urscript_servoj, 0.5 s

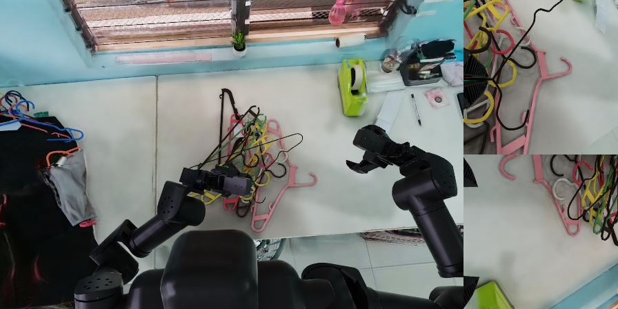R joints 35 -71 -42 -119 -16 34 58, 440 -439 183, 51 29 -81, 82 -46 34, 94. L joints -28 18 -52 -124 -43 45 -77, 377 -103 105, 19 -61 -77, -88 23 -41, 3. Camera 25 -39 1162, 39 -2 -92, -7 -100 -1
servoj([0.6068, -1.2464, -0.7318, -2.0754, -0.2867, 0.5891, 1.0158]) # right
rq_move(0) # right
servoj([-0.4923, 0.3100, -0.9125, -2.1555, -0.7577, 0.7809, -1.3482]) # left
rq_move(246) # left

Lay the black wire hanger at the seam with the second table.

servoj([-0.4818, 0.3452, -0.8847, -2.1789, -0.7533, 0.8254, -1.3463]) # left
rq_move(255) # left
